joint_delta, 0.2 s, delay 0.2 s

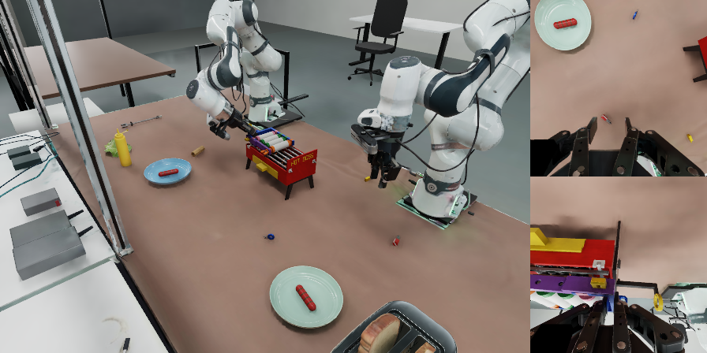R joints 15 30 22 -100 19 94 34, 337 -141 169, -72 7 -69, -6 -100 -5, 9. L joints -14 -36 5 -158 3 122 13, 331 470 242, 0 0 -100, -41 -91 0, 45. Camera 1126 908 806, -53 -65 -55, -78 63 0

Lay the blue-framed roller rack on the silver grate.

R500505500502500502499492 L500500500500500500500499
